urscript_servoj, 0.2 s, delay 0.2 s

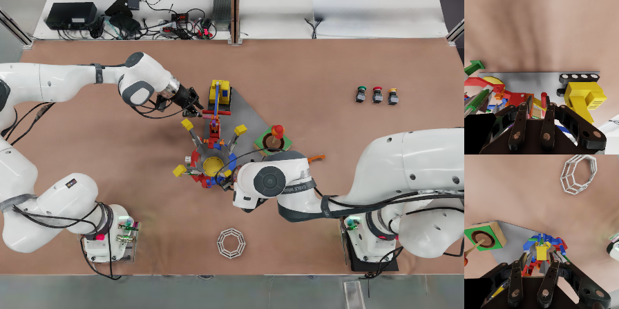R joints 61 0 16 -137 -32 151 -112, 148 20 212, 29 23 -93, -58 81 2, 51. L joints 47 60 -75 -129 54 147 -146, 459 163 134, -5 -50 -87, 100 -8 -1, 32. Camera -83 20 1058, 34 0 -94, 0 -100 0
servoj([1.0640, -0.0001, 0.2764, -2.3835, -0.5509, 2.6395, -1.9611]) # right
rq_move(101) # right
servoj([0.8119, 1.0473, -1.3120, -2.2506, 0.9509, 2.5608, -2.5495]) # left
rq_move(159) # left

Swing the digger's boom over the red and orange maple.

servoj([1.0548, 0.0853, 0.2598, -2.3417, -0.5975, 2.6947, -1.9366]) # right
rq_move(98) # right
servoj([0.7404, 1.0463, -1.2536, -2.2072, 0.9707, 2.6005, -2.5706]) # left
rq_move(160) # left
